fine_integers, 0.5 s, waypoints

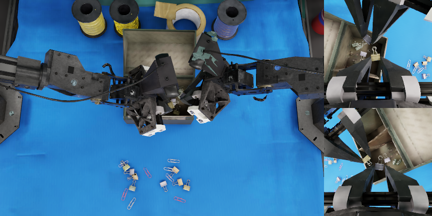R 23 -59 128, 3 63 -78, 87 -40 -29, 16. L 1 -17 116, 3 -64 -77, -97 -21 14, 16. Camera -159 11 781, 23 -2 -97, 1 -100 2
2324,-5927,12773,-21925,-12569,-4861,1601,84,-1654,11606,20171,-15501,5919,1569

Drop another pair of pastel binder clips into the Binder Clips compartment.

2392,-5698,11840,-22093,-12481,-4747,200,344,-1380,10111,20361,-15686,5793,0
